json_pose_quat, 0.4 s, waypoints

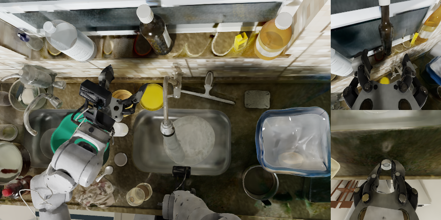R 223 -80 22, 0 -1 -100, 0 -100 1, 27. L 600 26 539, 89 -42 -18, -44 -90 -5, 87. Camera 450 -194 1290, 9 16 -98, 3 -99 -16
{"right": {"position": [0.223, -0.080, 0.022], "rotation": [0.005, 1.000, 0.001, 0.000], "gripper": 0.027}, "left": {"position": [0.600, 0.026, 0.539], "rotation": [0.126, 0.746, -0.188, 0.626], "gripper": 0.087}}

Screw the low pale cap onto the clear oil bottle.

{"right": {"position": [0.233, -0.080, 0.073], "rotation": [-0.029, 0.999, 0.018, 0.012], "gripper": 0.016}, "left": {"position": [0.561, 0.031, 0.500], "rotation": [0.160, 0.689, -0.245, 0.664], "gripper": 0.081}}
